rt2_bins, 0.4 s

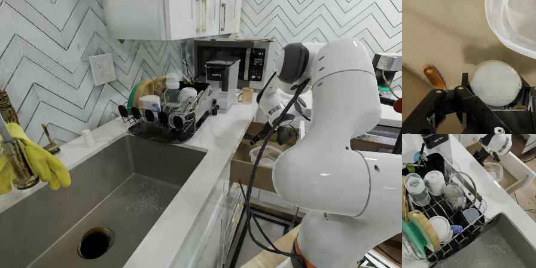R 609 -431 -154, 56 13 -82, -23 97 0, 58. Camera -103 368 426, 75 -47 -46, -53 -85 0

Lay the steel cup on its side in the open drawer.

0 130 129 118 128 127 129 204
